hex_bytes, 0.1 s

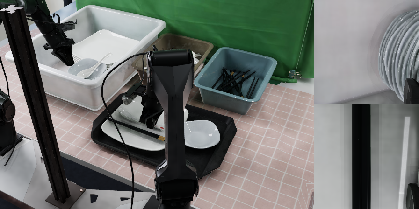R -24 778 880, -12 99 3, 45 2 89, 12. L -317 674 1103, 39 92 -7, 80 -38 -47, 10. Camera 802, 0 62 78, 100 1 0

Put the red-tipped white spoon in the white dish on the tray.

8027FE7DB800800800FFF800800800800800800E63
